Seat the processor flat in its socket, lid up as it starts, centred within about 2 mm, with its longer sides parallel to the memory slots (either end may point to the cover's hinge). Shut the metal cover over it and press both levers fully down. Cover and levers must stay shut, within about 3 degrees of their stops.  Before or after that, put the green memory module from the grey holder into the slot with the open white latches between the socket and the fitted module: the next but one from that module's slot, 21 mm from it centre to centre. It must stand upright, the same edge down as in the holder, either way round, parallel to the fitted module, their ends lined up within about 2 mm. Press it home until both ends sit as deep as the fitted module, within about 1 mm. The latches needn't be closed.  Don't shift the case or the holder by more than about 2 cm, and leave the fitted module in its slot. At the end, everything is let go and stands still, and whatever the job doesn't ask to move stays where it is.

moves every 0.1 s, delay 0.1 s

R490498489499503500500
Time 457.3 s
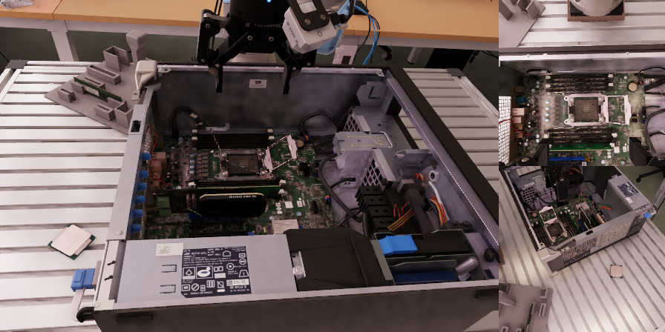C546 R505576357498599511600501508087

R460495462498511500500
R417492430495520500500
R377496415494527500500
R411499444495519500500
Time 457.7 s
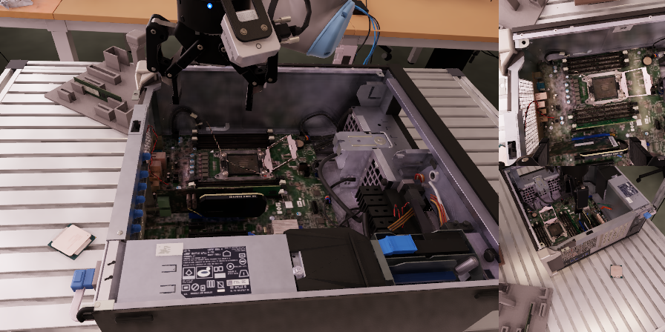C546 R486574342499600507600501492087

R405506455496519500500
R404509464495518500500
R397511465496518500500
R452506486498508500500
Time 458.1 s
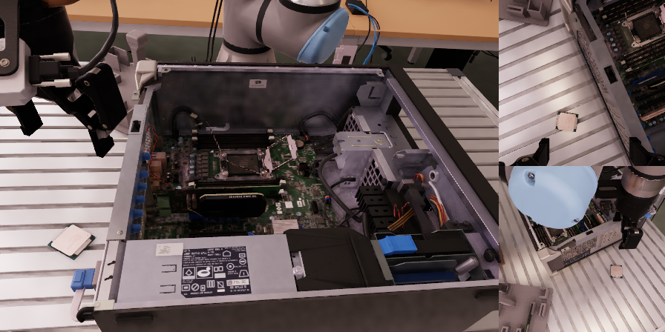C546 R449576324500600501594500467087

R487502496
hold
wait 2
R499510499
R496536497500502500500
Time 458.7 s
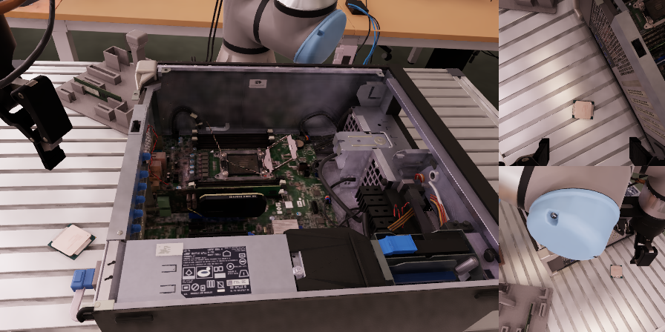C546 R441578322500600500593500463087

R494569496500504500500
R495592499500505500500
R499597504500505500500
R504585509500504500500
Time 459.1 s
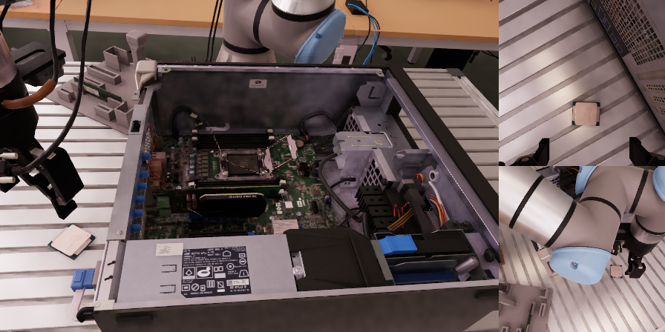C546 R439602321500600500591500459087

R505557508500503500500
R503526505
R500506501
hold
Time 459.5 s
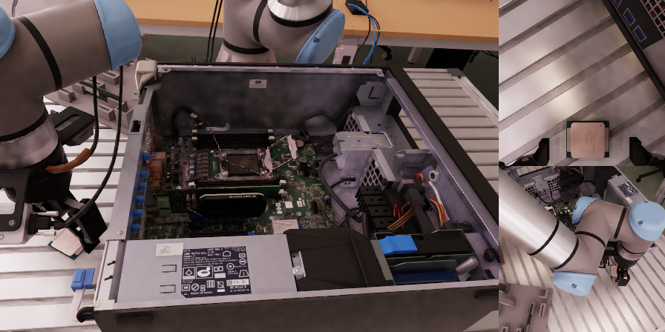C546 R441621323500600500590500456087

hold
hold
R500502501500500500474
R500503501500501500474
R500504500500501500475
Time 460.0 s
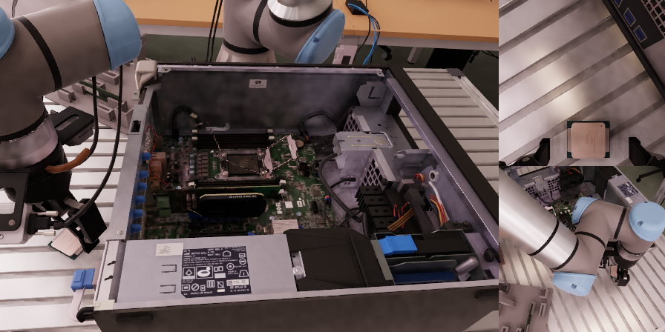C546 R441621324500600500590500456078

R501503500500501500491
R501503500
R501502500
R500503500
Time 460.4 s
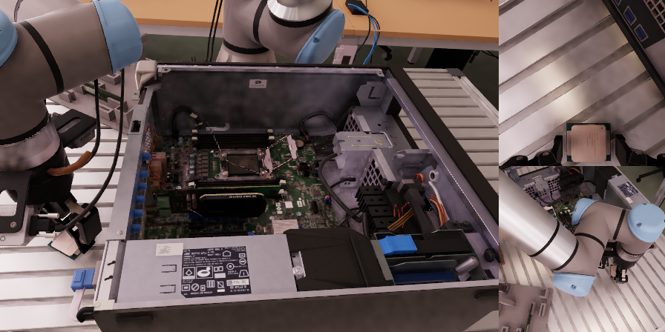C546 R441622324500600500589500455061

R500503500
R500503500
R500503500
R501503500
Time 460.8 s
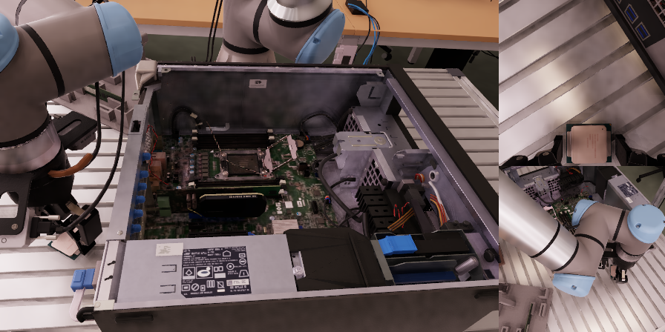C546 R441623324500600500589500455061

R501503500
R500502500
hold
hold
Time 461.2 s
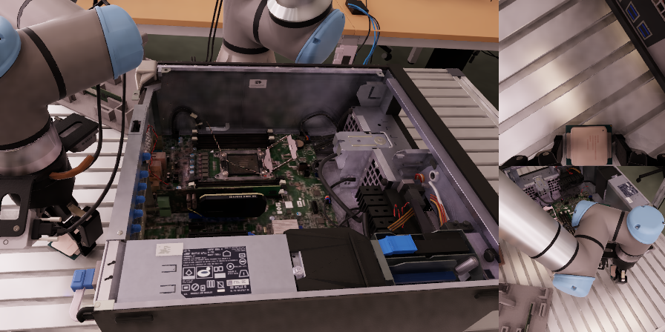C546 R441624324500600500589500455061

hold
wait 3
R500500500500500500460
R500500500500500500460
R500500500500500500460
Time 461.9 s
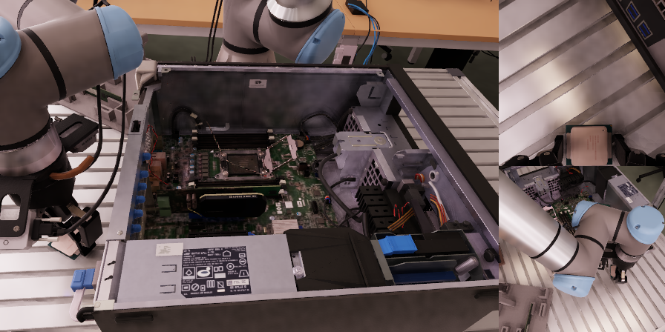C546 R441624324500600500589500455056

R500500500500500500460
R500500500500500500460
R500500500500500500460
hold
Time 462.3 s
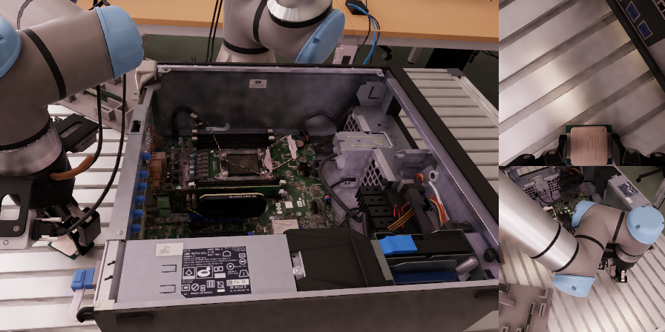C546 R441624324500600500589500455052

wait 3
R500494500
R500488500
R500489500
R499493499
R499498499
hold
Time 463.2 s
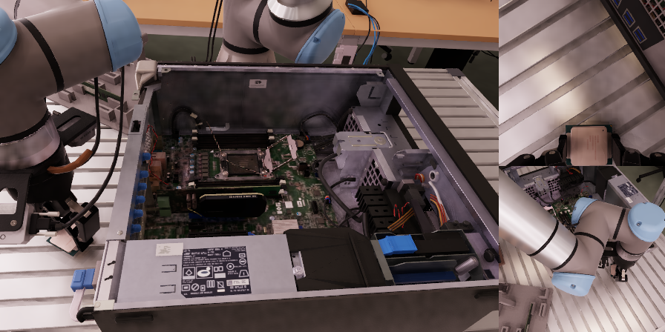C546 R441622324500600500589500455052

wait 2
R499489499
R498463498500498500490
R499429499500497500490
R503402503500496500490
R509394510500496500490
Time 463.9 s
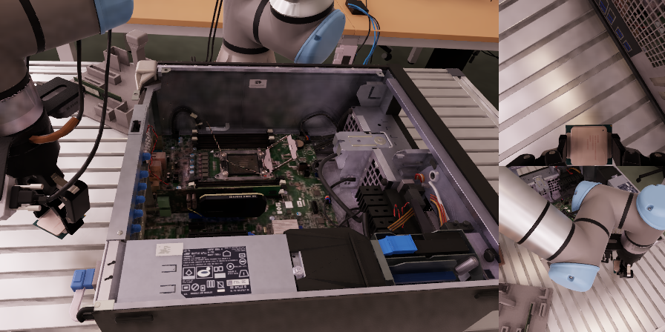C546 R441605324500600500590500457052

R513405514500496500490
R511435512500497500490
R506470506
R501493502
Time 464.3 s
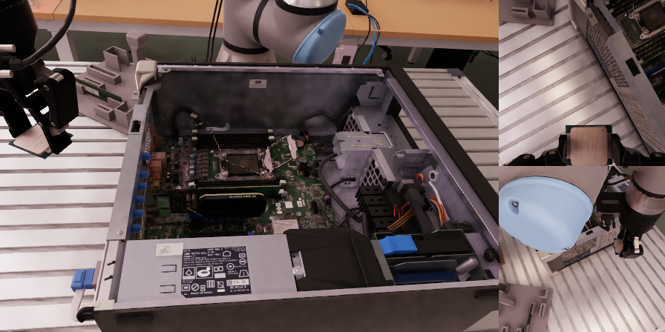C546 R444575328500600500592500461052

hold
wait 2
R509497503500499500490
R533491513500495500490
R566485529500490500490
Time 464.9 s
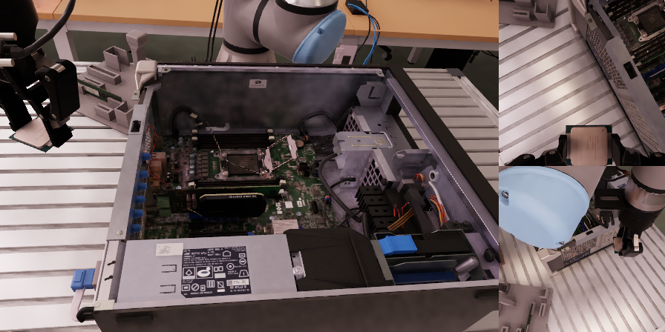C546 R446573329500600500592500462052

R593484547500486500490
R606488562500483500490
R607496573500482500490
R597506577500482500490
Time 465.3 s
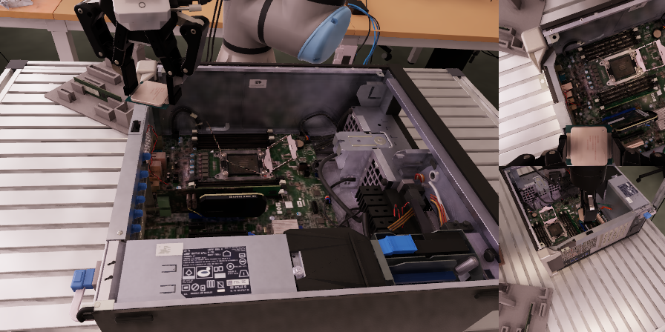C546 R479568346500600500598500479052

R581515573500484500490
R560518560500487500490
R536514539500491500490
R516507518500496500490
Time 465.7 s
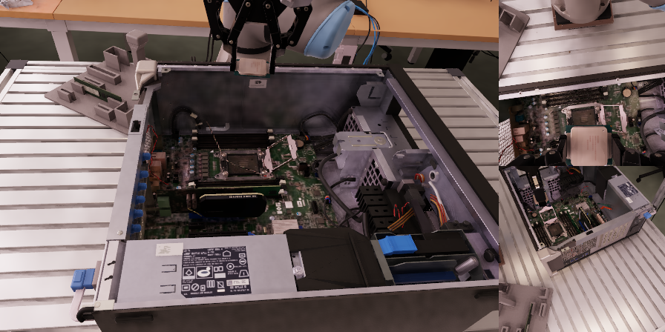C546 R507573370500600500600500498052

R504502505
hold
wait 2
R499505498
R496517491500499500490
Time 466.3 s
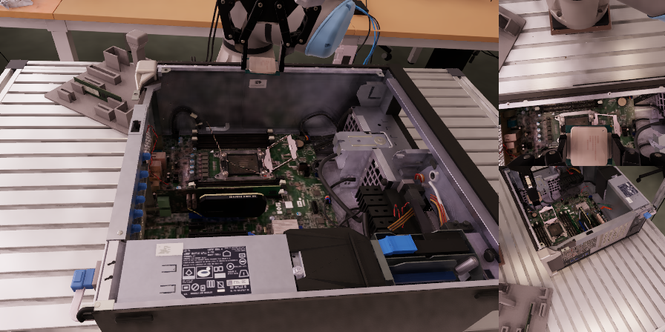C546 R509574373500600500600500500052

R492535482500498500490
R489551478500496500490
R490562479501496500490
R492566483500495500490
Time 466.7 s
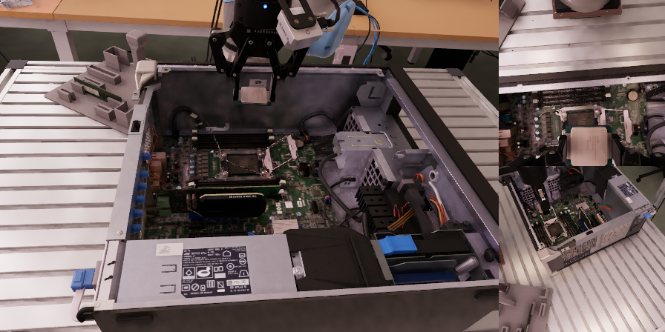C546 R506587367500600500600500503052

R495565489500496500490
R498558496500496500490
R500545500500497500490
R500529502
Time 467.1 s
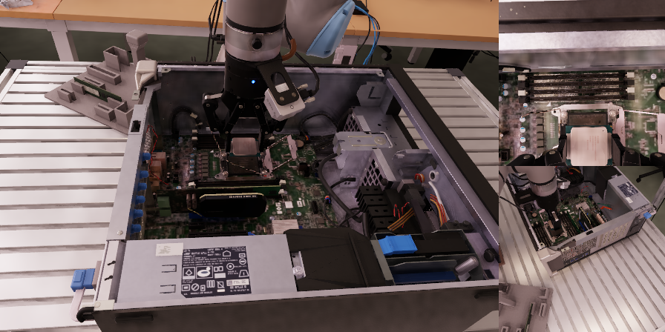C546 R505610363500600500600500508052

R500512501
R500503500
hold
hold
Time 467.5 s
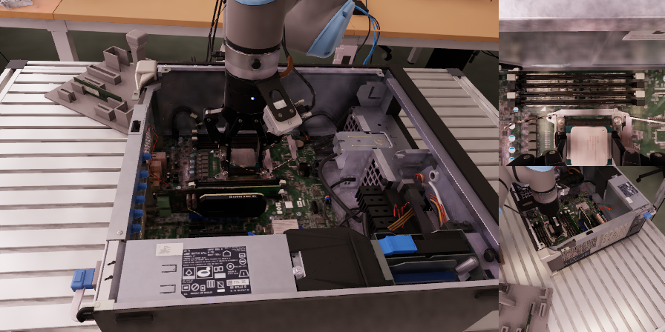C546 R505615364500600500600500509052

hold
R500501500
R500502500
R500503500
R500504501
R500504501
R500503501
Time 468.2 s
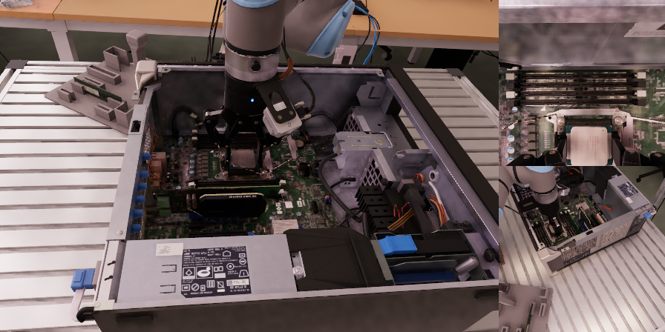C546 R505616364500600500600500509052

R500503500
R500503501
R500503501
R500503501
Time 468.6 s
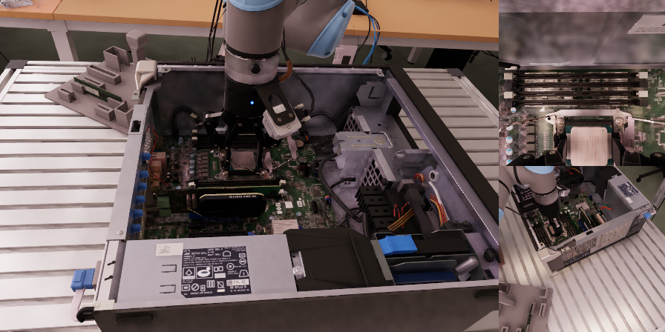C546 R505617364500600500600500509052

R500503500
R500504500
R500502501
hold
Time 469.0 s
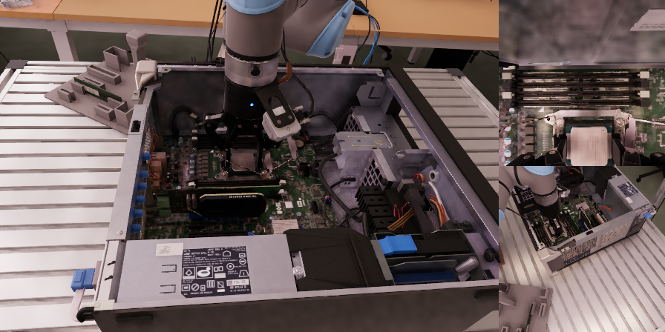C546 R505618364500600500600500509052

hold
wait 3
R500500500
R500500499500500500514
R500500499500500500506
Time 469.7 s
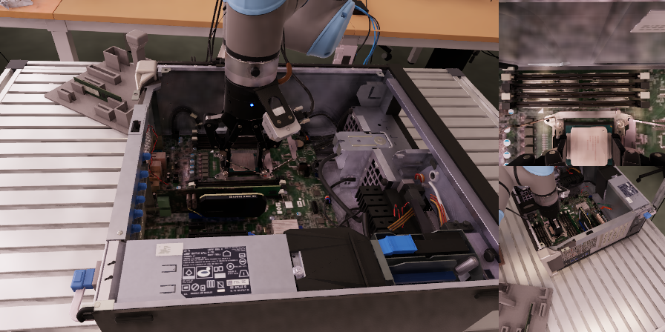C546 R505618364500600500600500509052

R500500499500500500506
hold
hold
hold
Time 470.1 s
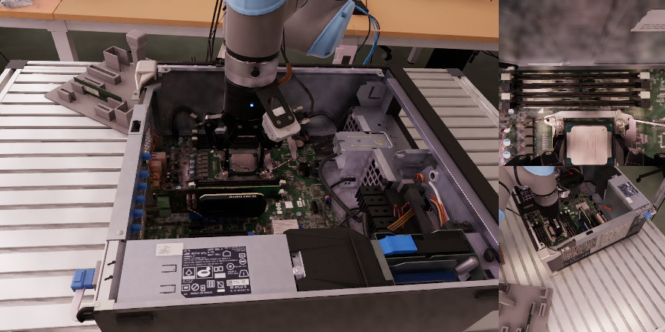C546 R505618364500600500600500509057

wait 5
R500494500
R500489500
R500484500
R500485501
R500484501
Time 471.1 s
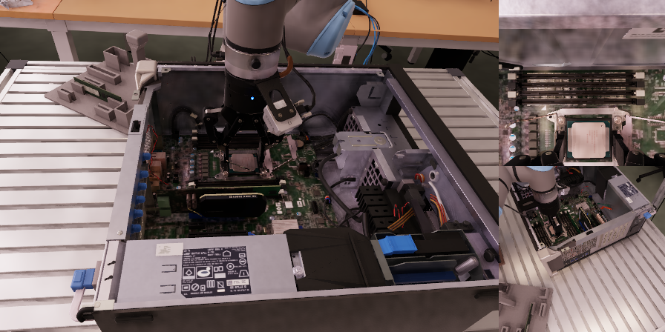C546 R505614364500600500600500509057

R500485501
R500485500
R500485500
R500484500
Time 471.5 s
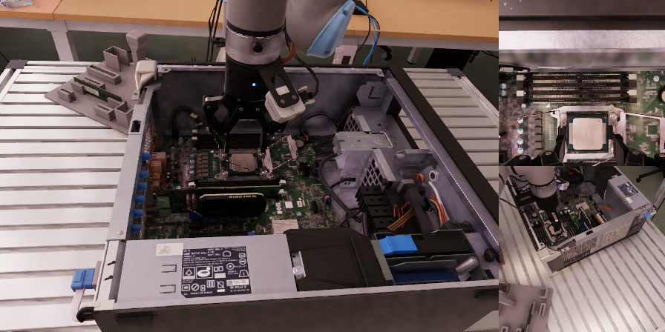C546 R505608364500600500600500509057

R500484500
R500490500
R500496500
hold
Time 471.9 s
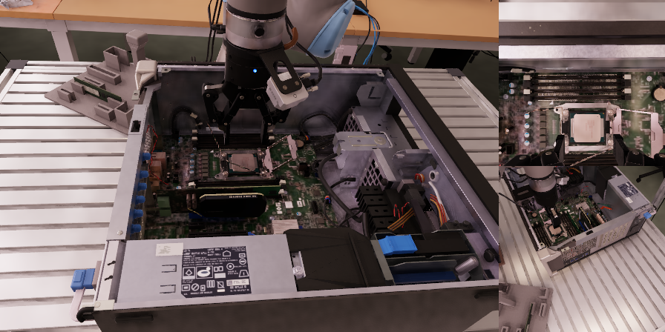C546 R505604364500600500600500509057

hold
R513501501
R543502502
R569504507
R564504509
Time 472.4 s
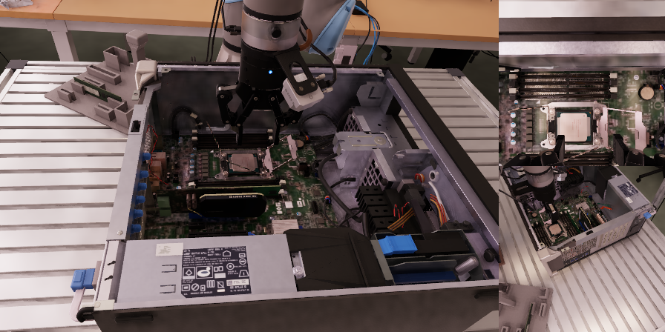C546 R514604364500600500600500509057

R534503507
R509501503
hold
hold
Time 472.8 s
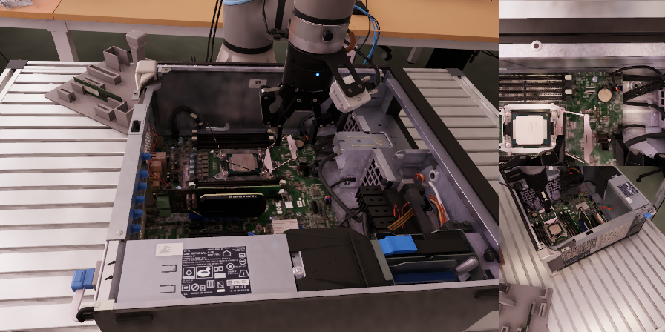C546 R526605366500600500600500509057

hold
R500506501501500500466
R499512500501500500466
R495507499500500500468
R491499499500500500484
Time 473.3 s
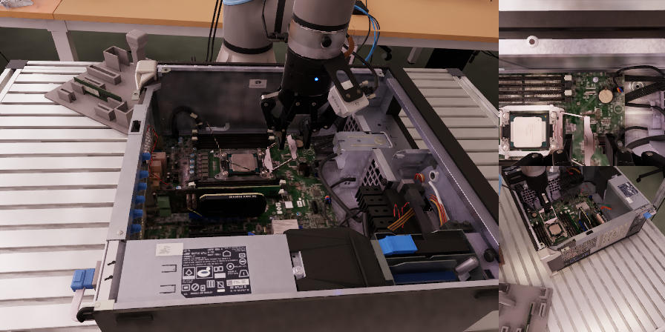C546 R526607366500600500600500509033

R488491499
R487491499
R486491498
R486492498
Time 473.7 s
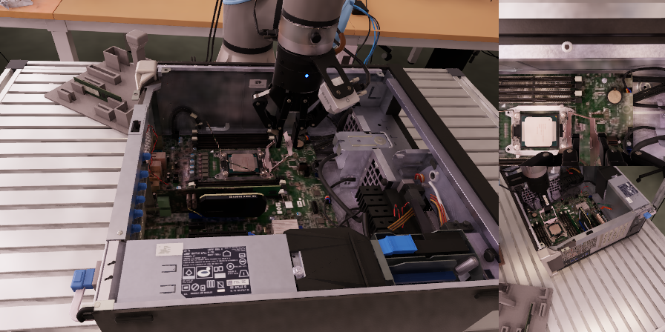C546 R522605366500600501600500509024

R486493497
R486493498
R485495498
R485497498
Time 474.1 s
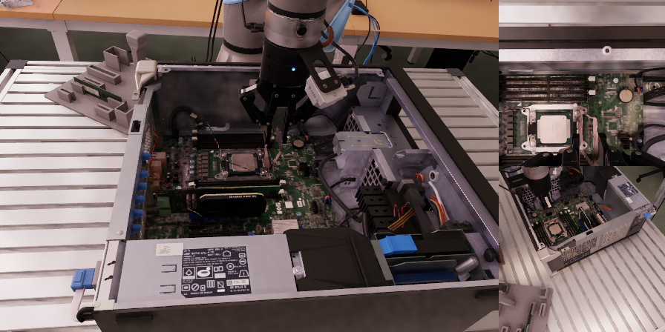C546 R517603365500600501600500509024

R484500497
R485502497
R485504498
R486505498
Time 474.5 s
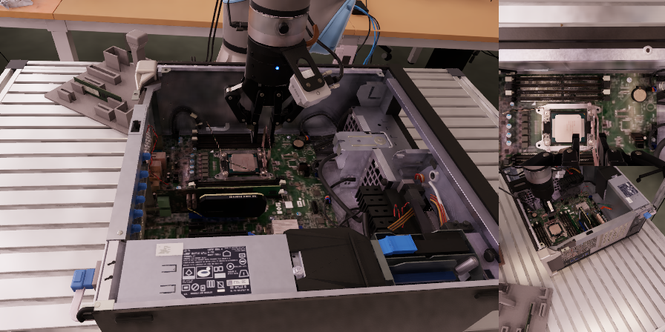C546 R511603365500600500600500509024

R486507499
R487508498
R487510499
R488509499
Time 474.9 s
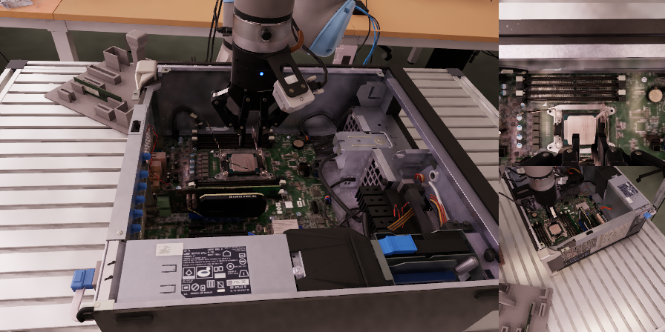C546 R506605364500600500600500509024

R492507499
R494506499
R495507499
R494508500
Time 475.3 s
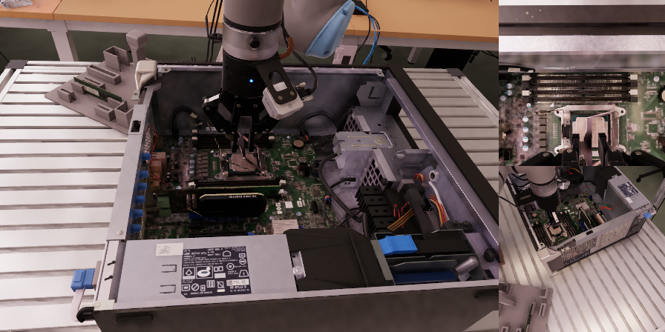C546 R503608364500600500600500509024

R494508500
R495507500
R496507499
R497506499
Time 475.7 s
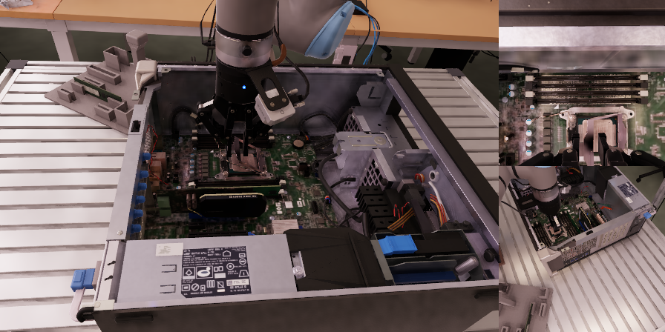C546 R501610364500600500600500509024

R498504500
R498504500
R498504500
R498505499
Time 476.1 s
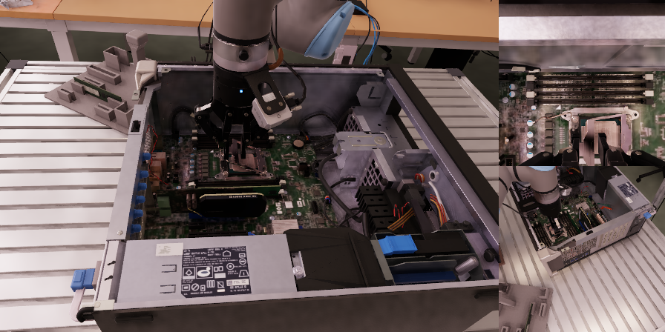C546 R500612364500600501600500509024

R499505500
R499505500
R499504500
R499504500
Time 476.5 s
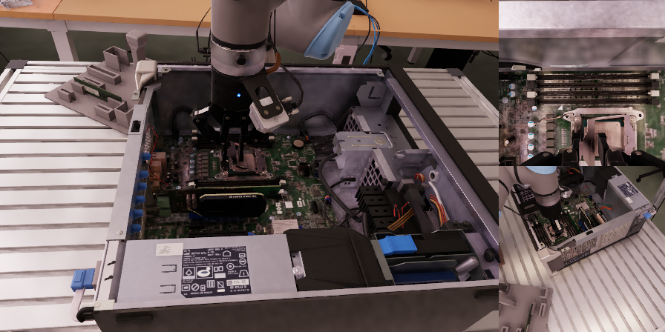C546 R500613363500600500600500509024

R500503500
R500502500
R499502500
R498502500
